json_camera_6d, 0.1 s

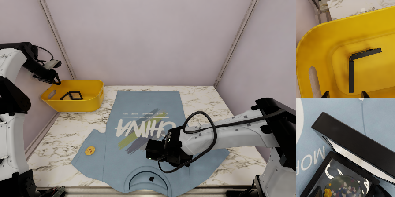R 150 240 550, 33 28 90, 86 30 -41, 59. L -553 -98 714, 6 41 91, 98 16 -13, 35. Camera 561, 1 -77 -64
{"right": {"position": [0.150, 0.240, 0.550], "rotation": [0.387, -0.911, 0.142, 0.860, 0.302, -0.412], "gripper": 0.059}, "left": {"position": [-0.553, -0.098, 0.714], "rotation": [0.203, -0.898, 0.389, 0.978, 0.163, -0.134], "gripper": 0.035}}

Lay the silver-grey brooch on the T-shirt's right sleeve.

{"right": {"position": [0.141, 0.235, 0.548], "rotation": [0.409, -0.901, 0.145, 0.865, 0.332, -0.377], "gripper": 0.059}, "left": {"position": [-0.548, -0.086, 0.706], "rotation": [0.195, -0.881, 0.430, 0.976, 0.133, -0.171], "gripper": 0.036}}
